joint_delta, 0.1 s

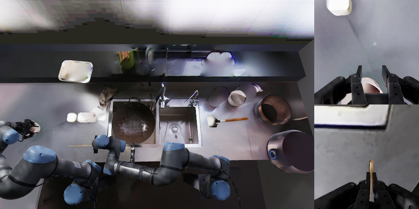R joints -13 -146 -60 -39 95 167, 309 407 33, 0 42 -91, -100 0 0, 5. L joints -29 -107 -102 -71 77 152, 421 814 110, 11 -26 -96, -99 -1 -11, 40. Camera 169 -23 1413, 32 -4 -95, -2 -100 3

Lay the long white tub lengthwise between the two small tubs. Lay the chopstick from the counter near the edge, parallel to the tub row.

R501492495512500500513 L551475544493505552501
